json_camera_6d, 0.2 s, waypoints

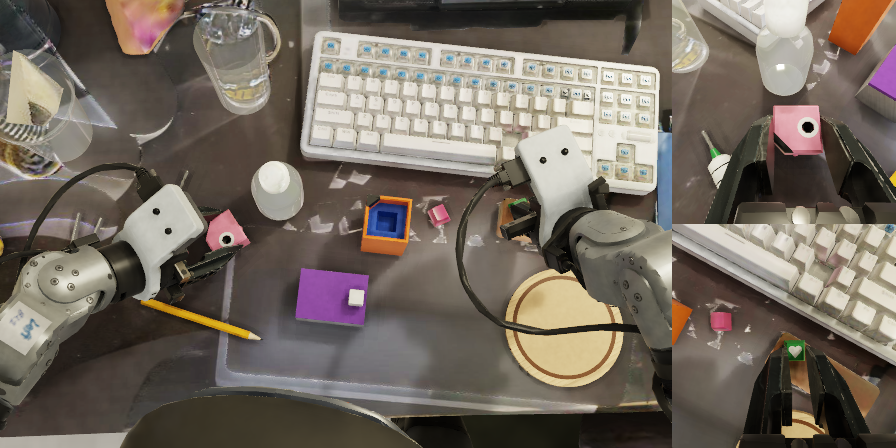R 185 -16 710, -18 -25 95, 93 -37 8, 13. L -110 9 708, 68 -28 68, 55 80 -22, 35. Camera 729, 0 -23 -97
{"right": {"position": [0.185, -0.016, 0.710], "rotation": [-0.333, -0.895, -0.296, 0.926, -0.370, 0.078], "gripper": 0.013}, "left": {"position": [-0.110, 0.009, 0.708], "rotation": [0.482, -0.522, -0.704, 0.552, 0.804, -0.219], "gripper": 0.035}}

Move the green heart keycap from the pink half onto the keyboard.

{"right": {"position": [0.168, -0.012, 0.713], "rotation": [-0.344, -0.895, -0.285, 0.915, -0.388, 0.113], "gripper": 0.000}, "left": {"position": [-0.110, 0.009, 0.708], "rotation": [0.482, -0.523, -0.704, 0.553, 0.804, -0.219], "gripper": 0.000}}
